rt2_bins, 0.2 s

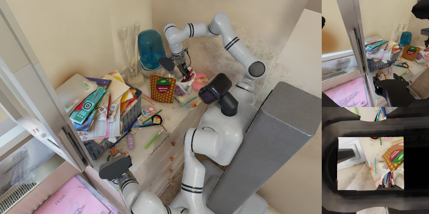R 323 -190 199, -9 -32 -94, 96 -28 0, 20. L 237 414 234, 74 -32 -60, -40 -92 -1, 66. Camera -132 602 1049, 39 -49 -78, -78 -62 0

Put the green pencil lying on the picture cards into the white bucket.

0 120 149 126 145 122 133 180 128 128 128 128 128 128 0
